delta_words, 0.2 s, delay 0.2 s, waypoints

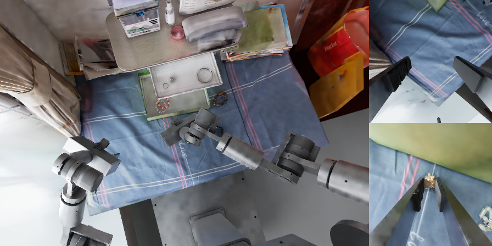R -33 1180 237, -22 91 36, 85 0 52, 19. L -277 1026 106, 14 97 22, 85 0 -53, 70. Camera 1198, 0 98 20, 100 0 0

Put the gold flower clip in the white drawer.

R up 17 close 19 L right 1 tipright 1 close 1
